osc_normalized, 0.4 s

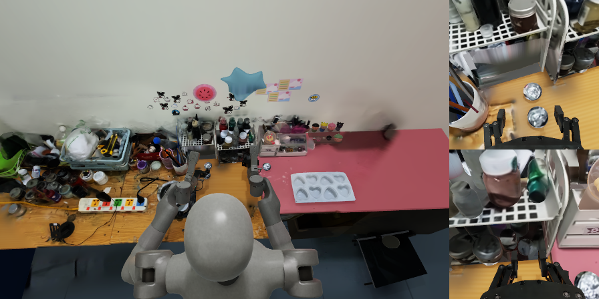R 581 -122 112, 88 4 -48, 5 -100 0, 28. L 509 139 129, 79 -16 -59, -20 -98 0, 70. Camera -87 -15 1191, 56 2 -83, 0 -100 -3

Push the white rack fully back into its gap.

[0.076, 0.315, 0.209, 0.013, -0.069, -0.006, -0.12, 0.000, 0.000, 0.000, 0.000, 0.000, 0.000, -1.00]
